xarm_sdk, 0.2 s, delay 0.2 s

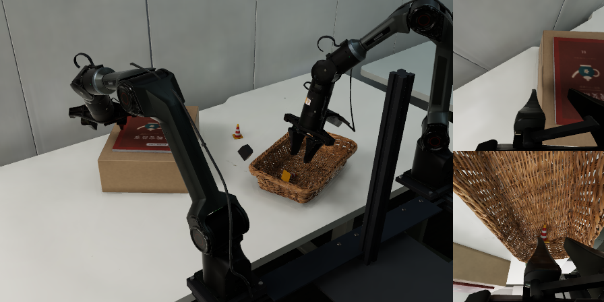R 221 -94 94, -1 27 -96, -100 0 1, 41. L 555 288 150, 49 -32 -81, -55 -84 -1, 61. Camera -592 705 805, 70 -48 -53, -57 -82 0
right.set_servo_cartesian([221.4, -94.1, 93.9, 179.7, 15.8, -90.1])
right.set_gripper_position(345)
left.set_servo_cartesian([554.6, 287.8, 149.6, -179.5, -35.7, -33.6])
left.set_gripper_position(514)

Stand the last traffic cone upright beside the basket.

right.set_servo_cartesian([222.1, -78.1, 57.8, 179.6, 15.9, -89.9])
right.set_gripper_position(354)
left.set_gripper_position(523)
